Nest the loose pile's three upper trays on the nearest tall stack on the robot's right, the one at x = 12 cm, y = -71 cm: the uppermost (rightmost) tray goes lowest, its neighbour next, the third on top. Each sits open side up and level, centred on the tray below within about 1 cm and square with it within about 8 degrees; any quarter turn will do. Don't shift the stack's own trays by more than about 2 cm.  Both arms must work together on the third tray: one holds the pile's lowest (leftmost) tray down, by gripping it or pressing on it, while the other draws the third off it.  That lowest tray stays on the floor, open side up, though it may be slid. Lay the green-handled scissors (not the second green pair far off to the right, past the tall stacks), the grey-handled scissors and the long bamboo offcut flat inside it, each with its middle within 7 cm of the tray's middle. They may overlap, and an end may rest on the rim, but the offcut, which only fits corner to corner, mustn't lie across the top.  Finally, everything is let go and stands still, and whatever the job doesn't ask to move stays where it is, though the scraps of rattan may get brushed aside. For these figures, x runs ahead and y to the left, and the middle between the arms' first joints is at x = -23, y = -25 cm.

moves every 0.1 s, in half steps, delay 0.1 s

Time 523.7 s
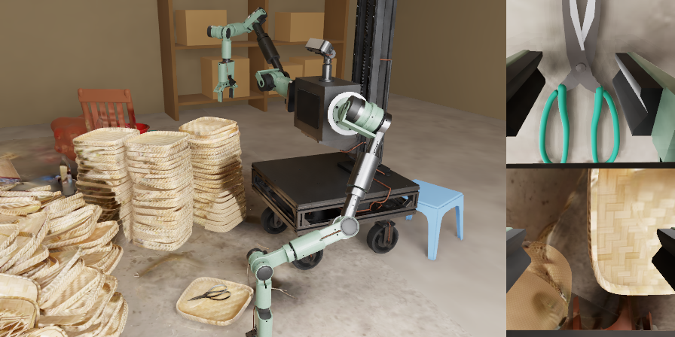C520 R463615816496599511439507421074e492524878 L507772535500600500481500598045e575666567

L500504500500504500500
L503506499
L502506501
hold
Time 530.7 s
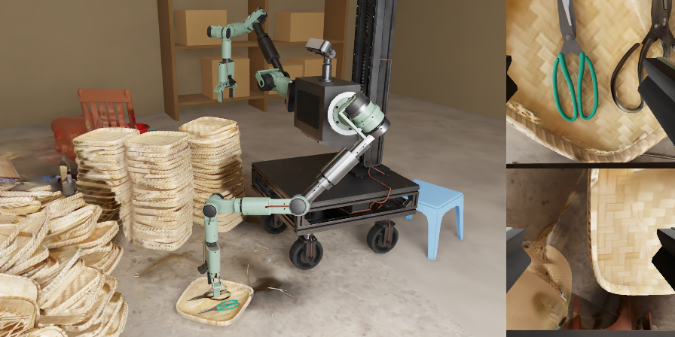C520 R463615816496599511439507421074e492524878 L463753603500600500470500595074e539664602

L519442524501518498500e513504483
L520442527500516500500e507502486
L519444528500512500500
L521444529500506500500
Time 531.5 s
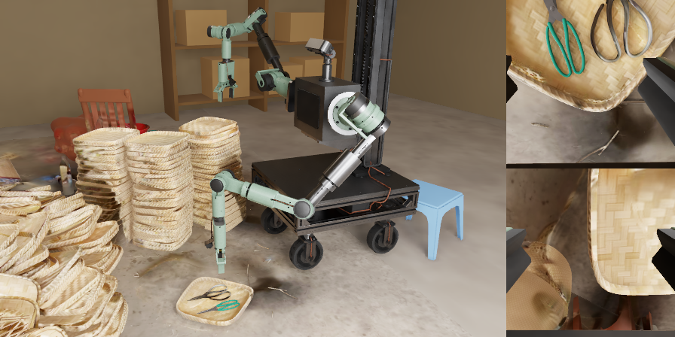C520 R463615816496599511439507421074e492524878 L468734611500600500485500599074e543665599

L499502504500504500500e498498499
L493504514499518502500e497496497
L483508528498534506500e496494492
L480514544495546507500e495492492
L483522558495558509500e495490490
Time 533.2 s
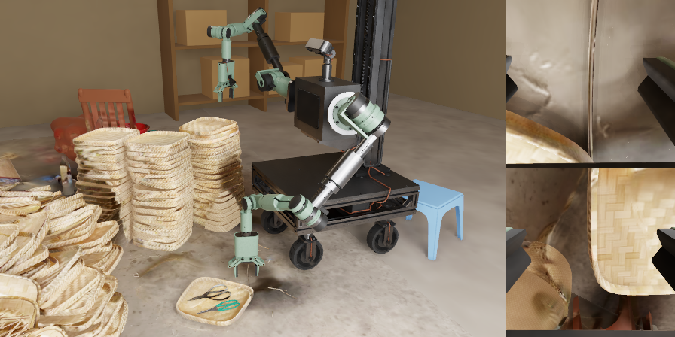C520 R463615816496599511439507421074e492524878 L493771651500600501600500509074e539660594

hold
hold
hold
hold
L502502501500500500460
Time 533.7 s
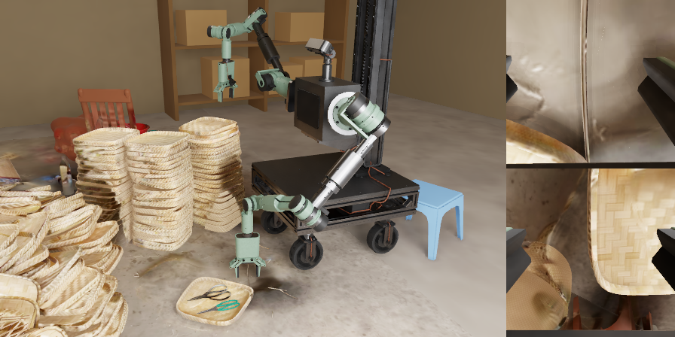C520 R463615816496599511439507421074e492524878 L493771651500600501600500509074e540660594

L502504501500500500460
L500504500500500500465
L502504501500500500485
L504504501
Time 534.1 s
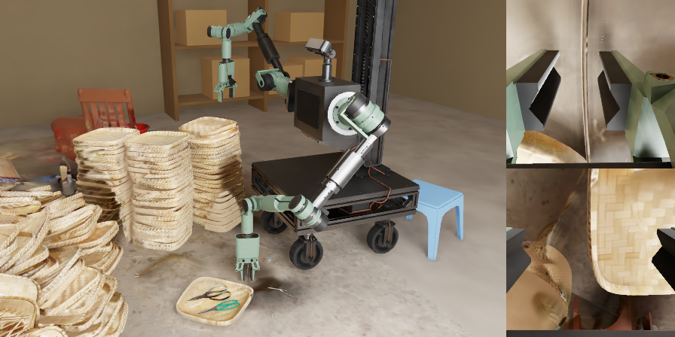C520 R463615816496599511439507421074e492524878 L494771651500600501600500509025e540660594

L503504499
L502504501
L502504501
hold
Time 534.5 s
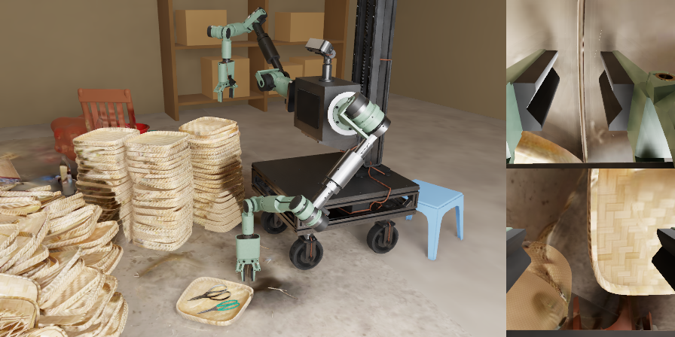C520 R463615816496599511439507421074e492524878 L494772650500600501600500509027e540660594

L500502500
L500504500
hold
L500502500
L499502502
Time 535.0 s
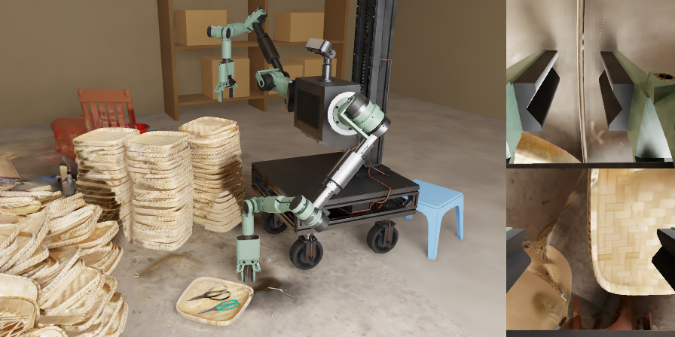C520 R463615816496599511439507421074e492524878 L494773650500600501600500510027e540661594

L500504500
hold
L500502500
L502504501
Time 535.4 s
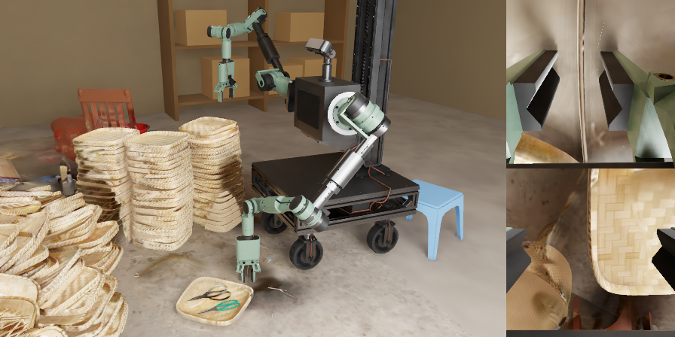C520 R463615816496599511439507421074e492524878 L494773650500600501600500509028e540661594

hold
L500500500
hold
hold
hold
L500498500
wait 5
L500498500500500500472
L500498500500500500472
L500500500500500500484
L500500500500500500490
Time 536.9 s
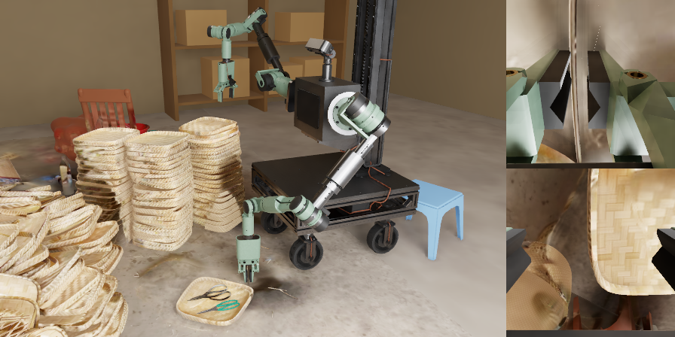C520 R463615816496599511439507421074e492524878 L495773651500600501600500509010e540661594

L500500500500500500490
L500500500500500500490
L508498507
L518496515
L521496518
L521496518
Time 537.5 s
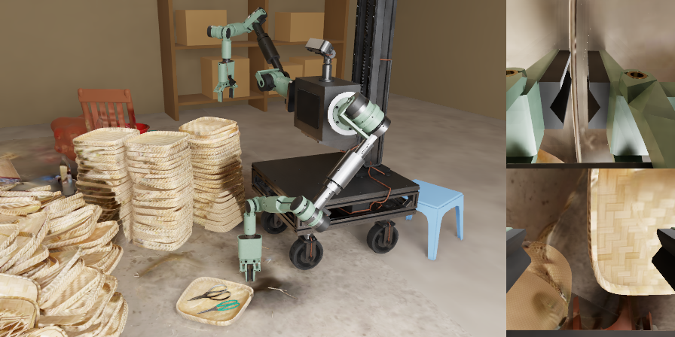C520 R463615816496599511439507421074e492524878 L497773652500600501600500509010e541661594

L511498510
L502488501
L499474497
L493456491500496500490
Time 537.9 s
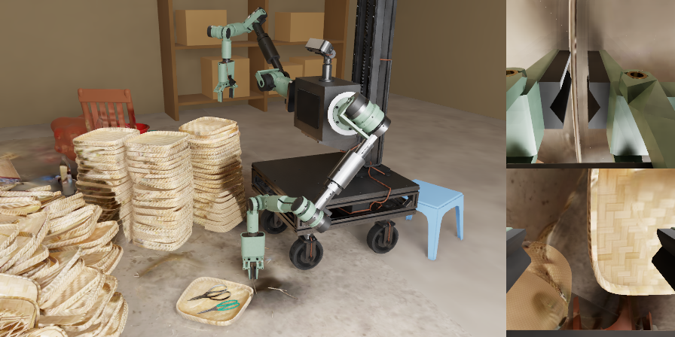C520 R463615816496599511439507421074e492524878 L500770655501600501600499508010e541661593

L487442482500492500490
L477438475498492499490
L473440469498494499490
L484466481
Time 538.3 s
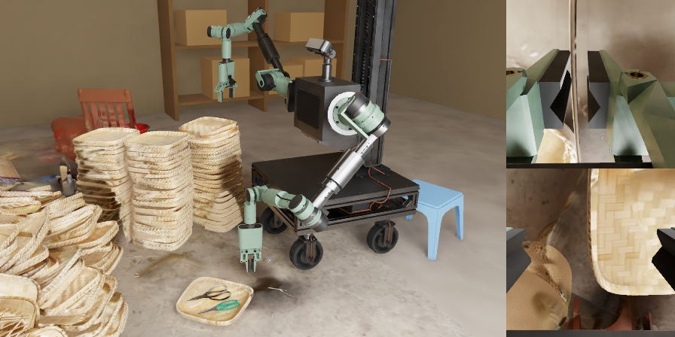C520 R463615816496599511439507421074e492524878 L495758650501600500599499514010e539658589

L496492494
hold
hold
L489502490500498500490e499498497
L463506463498490499490e491490497
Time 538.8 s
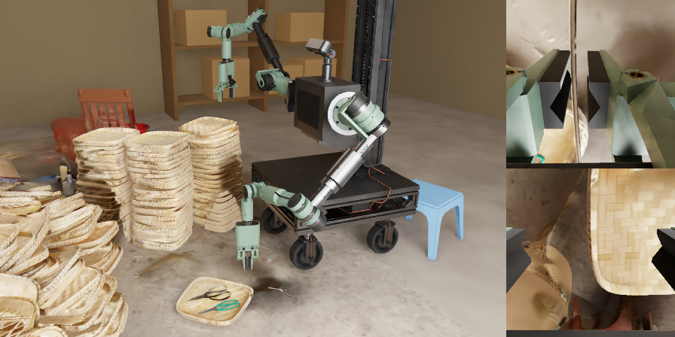C520 R463615816496599511439507421074e492524878 L494757648501600500599499515010e537655587

L434508431494484498490e480480497
L411504405494478498490e471472498
L403498394496474499490e470468495
L404490392498472499490e470466495
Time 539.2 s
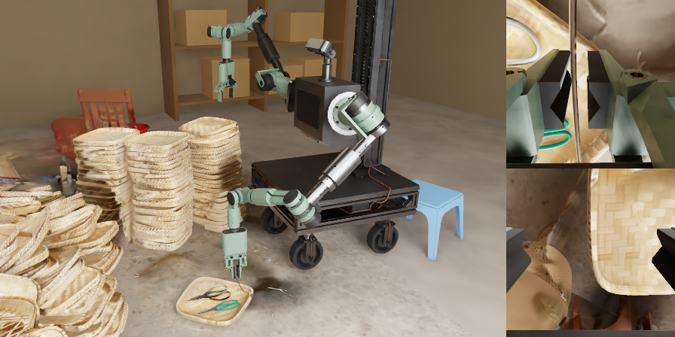C520 R463615816496599511439507421074e492524878 L479758632503600497596498528010e534652587

L415484400501472503490e474468495
L436484421503478503490e481474493
L462490454501488503490e487484500
L487496484e495494502
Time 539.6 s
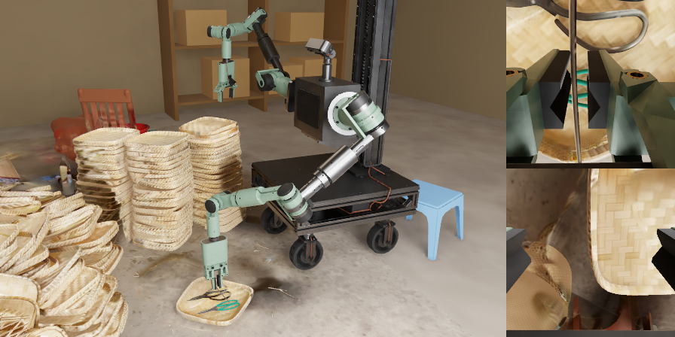C520 R463615816496599511439507421074e492524878 L464756613502600498589499545010e529646586

L497498497
hold
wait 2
L499524502502500501490e502508511
L500568500506502502490e506526530
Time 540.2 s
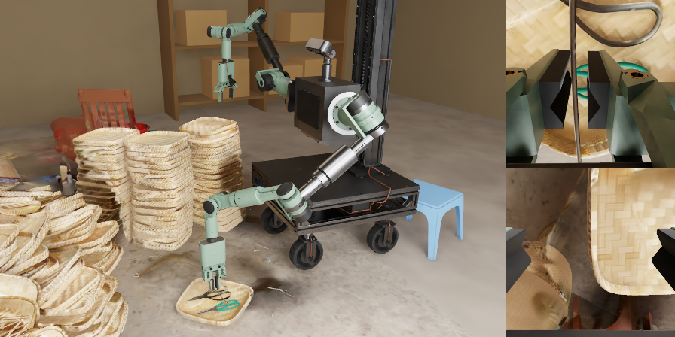C520 R463615816496599511439507421074e492524878 L462756611501600498589500546010e529646586

L503574499508504503490e510528531
L504538501e505514515
L502508501
hold
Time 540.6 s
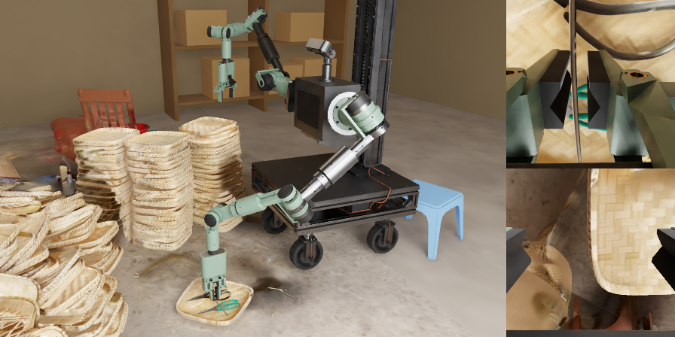C520 R463615816496599511439507421074e492524878 L462767611500600502590499544010e530649590

hold
hold
hold
L500498500500500500540
L500498500500500500540
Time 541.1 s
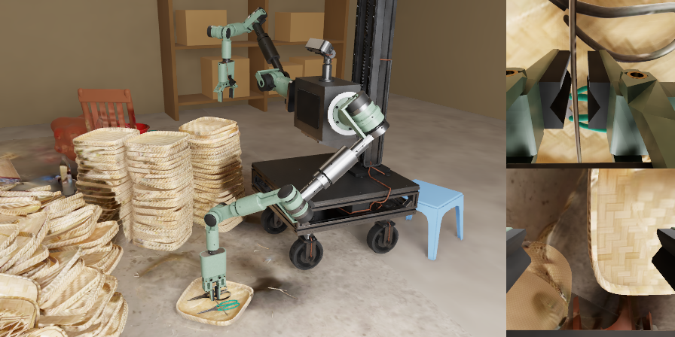C520 R463615816496599511439507421074e492524878 L462767612500600502590499544016e530649590

L500498500500500500540
L500496500500500500539
L501480496500500500524
L505466491500500500514
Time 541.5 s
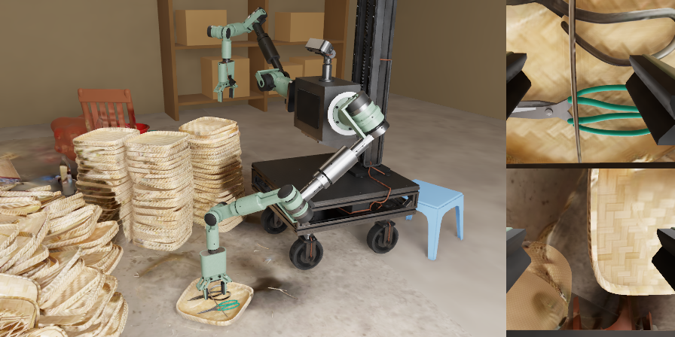C520 R463615816496599511439507421074e492524878 L463765612500600502590499544072e530648587

L516452474
L525440460
L536432443
L541430436
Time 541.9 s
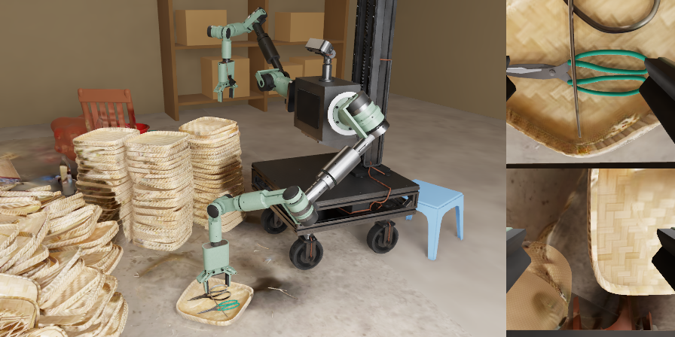C520 R463615816496599511439507421074e492524878 L467752605500600502590499543075e535644574

L543432431
L545432429
L545434429
L548436428
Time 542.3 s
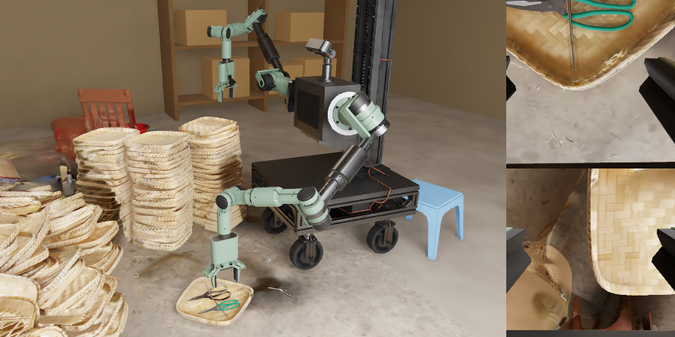C520 R463615816496599511439507421074e492524878 L477738590500600502590499543075e546637557

L548436428
L548436428
L540446438
L534456449
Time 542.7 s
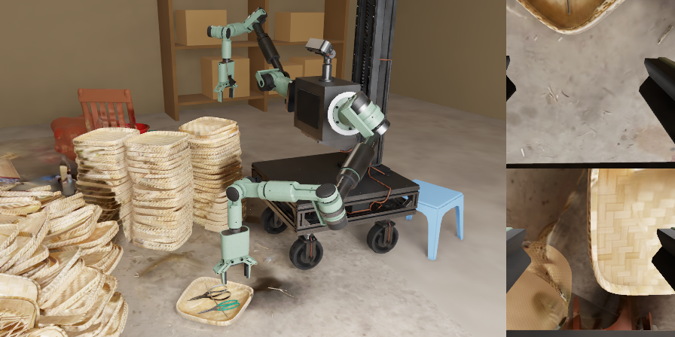C520 R463615816496599511439507421074e492524878 L486725576500600502590499544075e556630545

L519476471
L505494493
L502500501
hold
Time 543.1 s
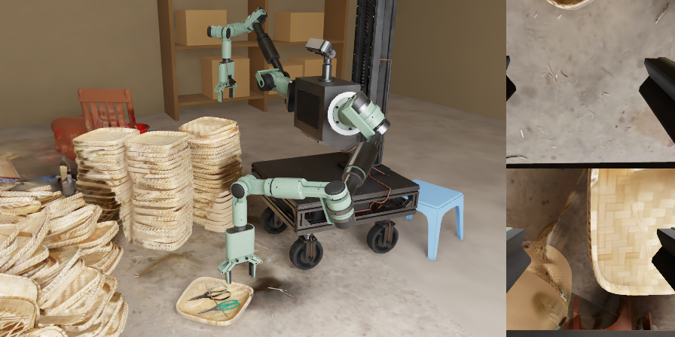C520 R463615816496599511439507421074e492524878 L489722572500600501590499544075e560627542

hold
hold
hold
hold
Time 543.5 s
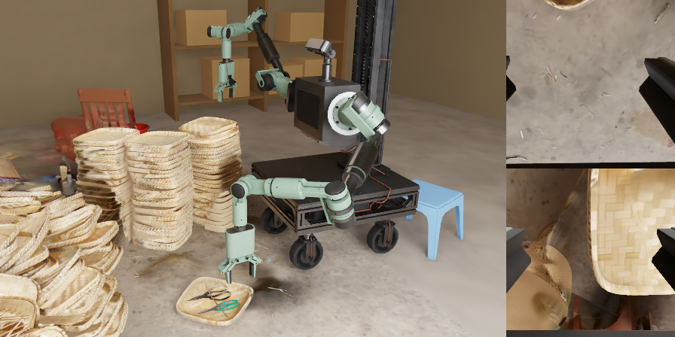C520 R463615816496599511439507421074e492524878 L489722572500600501590499544075e560627542

hold
hold
hold
hold
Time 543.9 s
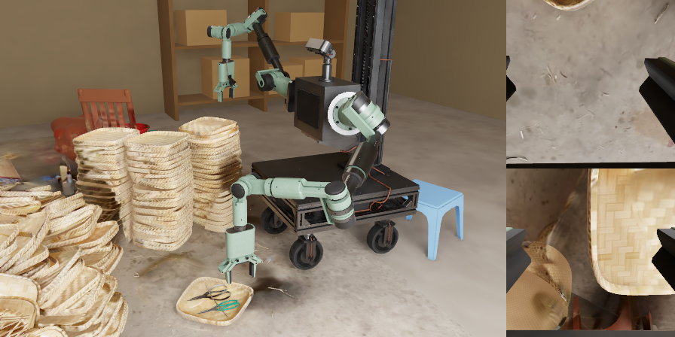C520 R463615816496599511439507421074e492524878 L489722572500600501590499544075e560627542

hold
hold
hold
hold
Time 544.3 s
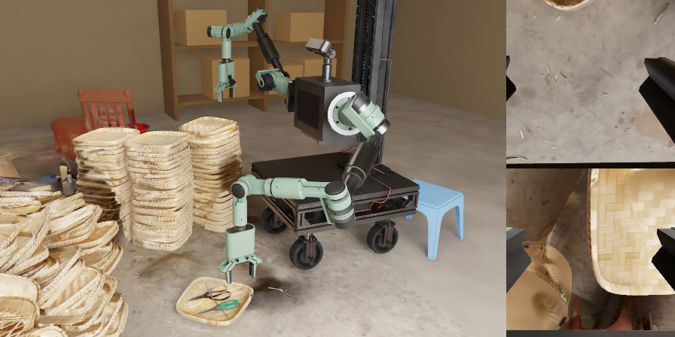C520 R463615816496599511439507421074e492524878 L489722572500600501590499544075e560627542

done
